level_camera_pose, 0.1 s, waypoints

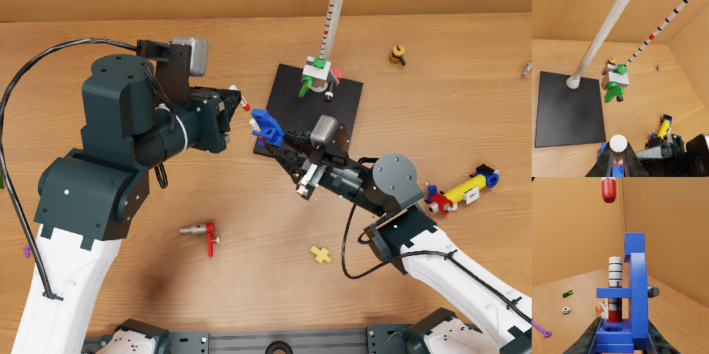R 15 632 272, -88 -4 48, 48 5 88, 25. L -42 530 289, 61 47 63, 78 -49 -39, 7. Camera 928, 0 95 32, 100 0 0
R504658318412496548548505588025 L489633322561547563578451461007

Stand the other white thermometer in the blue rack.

R504658318412495548548505588000 L491634322561548563578451462000
